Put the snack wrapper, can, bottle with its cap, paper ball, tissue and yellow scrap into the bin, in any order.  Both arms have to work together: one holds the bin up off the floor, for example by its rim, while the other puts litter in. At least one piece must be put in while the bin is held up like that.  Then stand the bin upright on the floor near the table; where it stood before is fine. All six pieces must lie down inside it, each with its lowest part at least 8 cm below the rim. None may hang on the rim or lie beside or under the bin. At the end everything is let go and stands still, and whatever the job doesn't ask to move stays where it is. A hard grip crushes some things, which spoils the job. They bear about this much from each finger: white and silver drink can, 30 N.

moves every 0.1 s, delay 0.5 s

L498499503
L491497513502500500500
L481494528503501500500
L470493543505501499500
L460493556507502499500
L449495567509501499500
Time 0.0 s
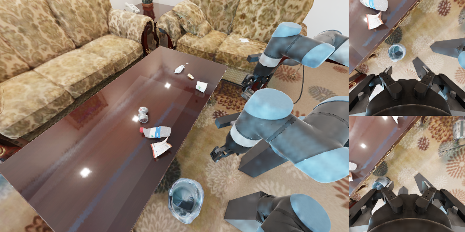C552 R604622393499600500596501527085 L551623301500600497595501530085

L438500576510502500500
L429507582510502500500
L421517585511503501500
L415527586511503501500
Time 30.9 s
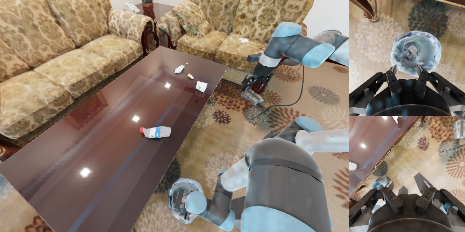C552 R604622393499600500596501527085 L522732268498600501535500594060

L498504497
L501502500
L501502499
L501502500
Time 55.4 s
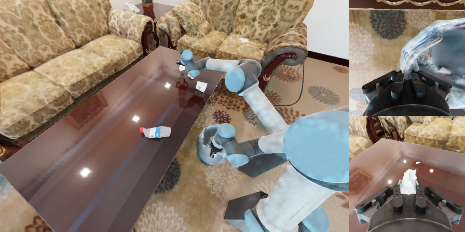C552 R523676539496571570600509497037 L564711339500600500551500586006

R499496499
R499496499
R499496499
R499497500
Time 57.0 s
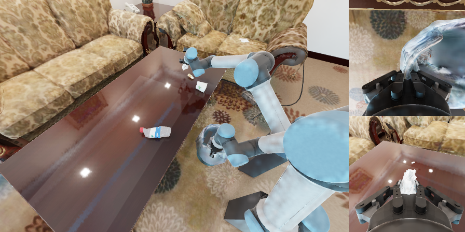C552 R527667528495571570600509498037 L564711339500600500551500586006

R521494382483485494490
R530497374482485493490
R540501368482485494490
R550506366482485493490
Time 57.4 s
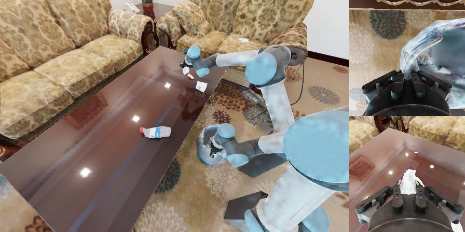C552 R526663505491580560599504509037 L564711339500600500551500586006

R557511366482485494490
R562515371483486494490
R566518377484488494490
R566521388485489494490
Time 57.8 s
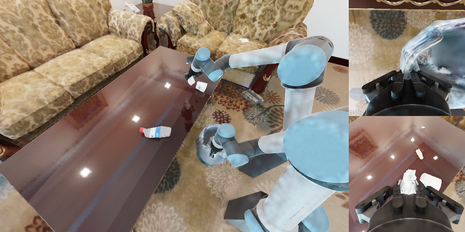C552 R535661462489591540596501526036 L564711339500600500551500586006

R564522400486490495490
R558521415488491496490
R549519431490493496490
R537515449492495497490
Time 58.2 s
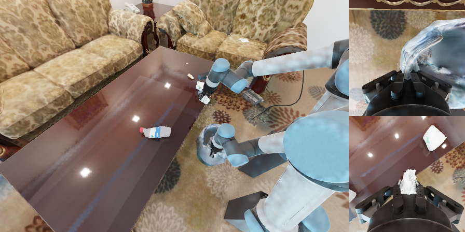C552 R555665415491598517590501543036 L564711339500600500551500586006

R523510469495497498490
R511505486
R503502496
R501502499
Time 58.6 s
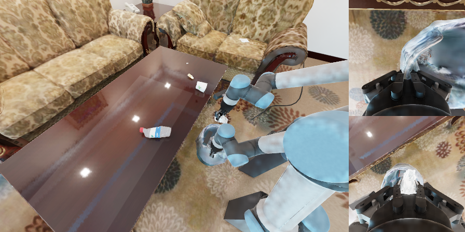C552 R577672380496600500585504553036 L564711339500600500551500586006

hold
hold
hold
R499504500
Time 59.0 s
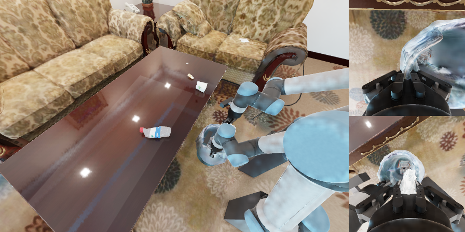C552 R585675369498600495583505556036 L564711339500600500551500586006

R493514501499500499490
R486527501498500498490
R480542501497500498490
R477554500496500497490
R477564498496500497490
R480570494496500496490
R485571490496500497490
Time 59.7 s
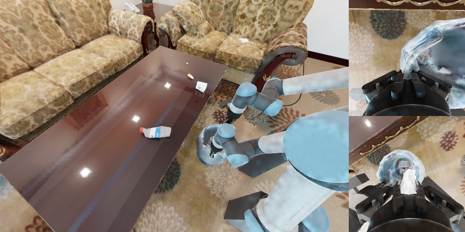C552 R584678369499600494583504556036 L564711339500600500551500586006

R489569488497500497490
R494562488497500497490
R498549489498500497490
R500531493
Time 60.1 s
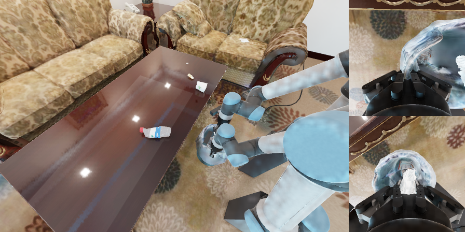C552 R576698369502599489583504556037 L564711339500600500551500586006

R499514497
R498504500
hold
hold
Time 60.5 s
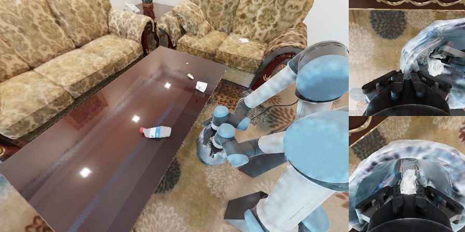C552 R573721365506599485583503556037 L564711339500600500551500586006

hold
R499500500500500500520
R500500500500500500520
R500488502500500501520
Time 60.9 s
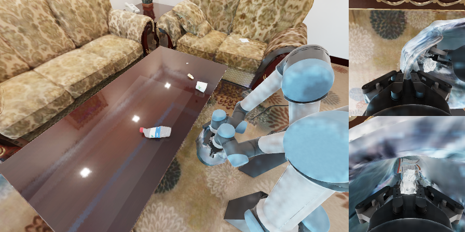C552 R573727364508599485583502556037 L564711339500600500551500586006

R500477505501500502512
R502457510502500503500
R503448512502501503500
R507439512503501503500
R509440511503501503500
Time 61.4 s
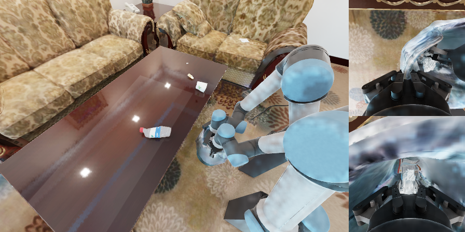C552 R573726364507599485583502556050 L564711339500600500551500586006

R515440508504500503500
R517441507503500503500
R522442503503500503500
R524443502503500503500
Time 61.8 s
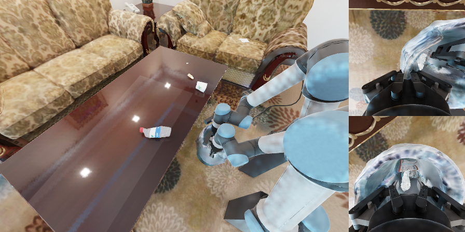C552 R573712367504599486583504555056 L564711339500600500551500586006

R520448512503500502500
R514452524503500501500
R506471521
R503487510
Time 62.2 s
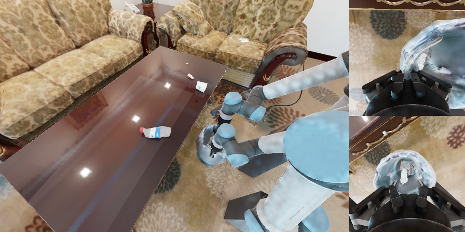C552 R578691369500600490583505555056 L564711339500600500551500586006

hold
hold
hold
R495498508501500501500
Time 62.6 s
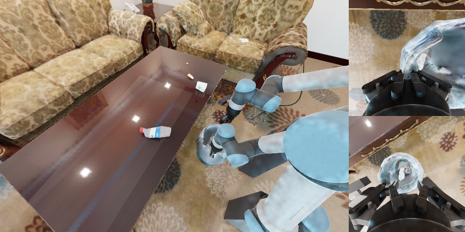C552 R584673374498600494583505556056 L564711339500600500551500586006

R478495530502499504500
R455491563505499509500
R436489599509498512500
R427490629512497515500
R452495592509498509500
R455500605510498510500
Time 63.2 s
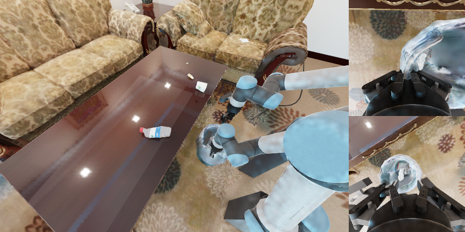C552 R583671377497600495583505556056 L564711339500600500551500586006

R458504626514498510500
R463505614512497510500
R476510614514498508500
R484515622515498508500
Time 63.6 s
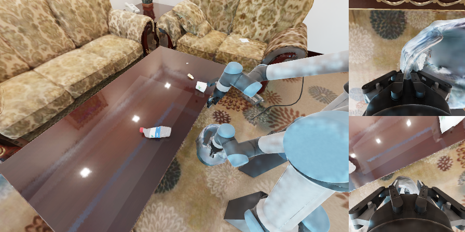C552 R562667411483598505580511559056 L564711339500600500551500586006

R487514610514498506500
R498517596512498505500
R504518589513498504500
R508522603515499504500
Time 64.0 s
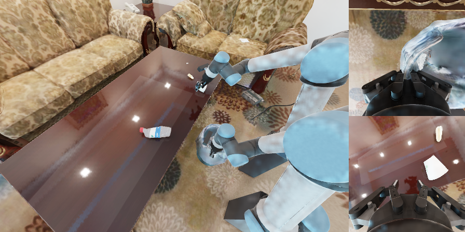C552 R548668450472594518577511563056 L564711339500600500551500586006

R509516564510499502500
R506508528504500500500
R502503507
hold
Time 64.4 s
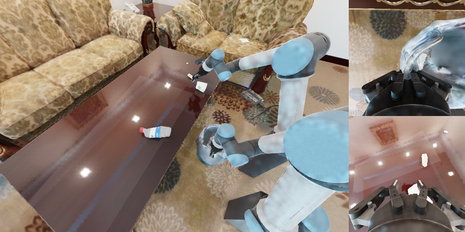C552 R545673487464587533575506566056 L564711339500600500551500586006

hold
hold
hold
hold
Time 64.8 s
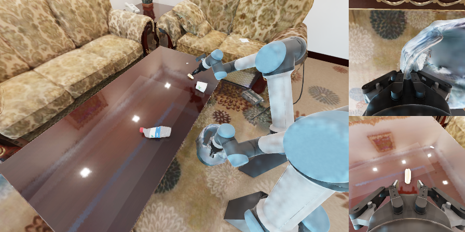C552 R547678509462582542574500567056 L564711339500600500551500586006

hold
hold
R498506502
R496511504500501501500
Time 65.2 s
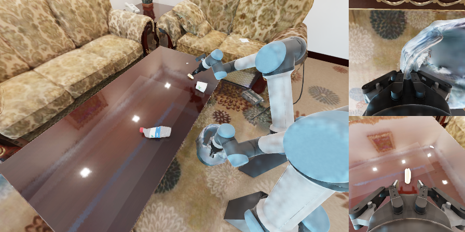C552 R547678509462582543574500567056 L564711339500600500551500586006

R494516505
R494515505
R495512504
R495511505
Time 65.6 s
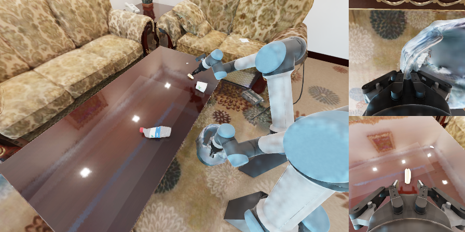C552 R547679509462582543574500567056 L564711339500600500551500586006

R495512505
R494515506
R494515506
R495512505
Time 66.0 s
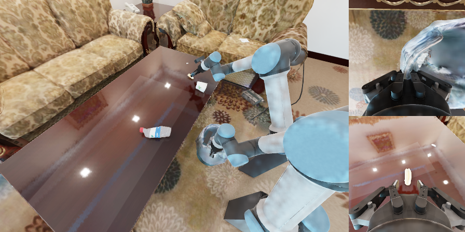C552 R545683511462582543575500566056 L564711339500600500551500586006

R497506503500501500460
R499502501500501500460
R500500500500501500460
R500500499500500500462
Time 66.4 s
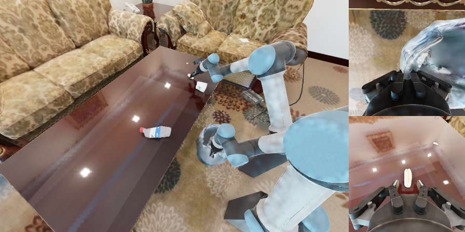C552 R544688513462582543575500566056 L564711339500600500551500586006

R500500500500500500478
R500500500500500500486
R500500500500500500486
R500500499500500500486
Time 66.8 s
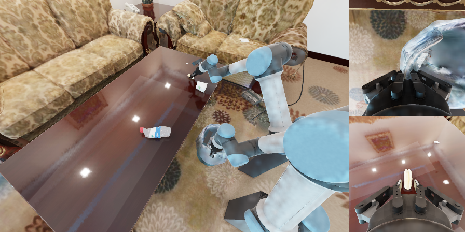C552 R543690514462582543575500566030 L564711339500600500551500586006

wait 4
R501487498
R501475497
R506462481496502498490
R510459466492505496490
R509471470493504496490
R504485487497502498490
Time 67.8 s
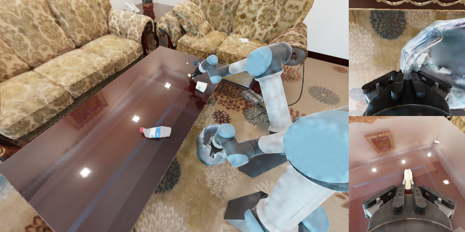C552 R543690514462582543575500566014 L564711339500600500551500586006

hold
hold
hold
hold
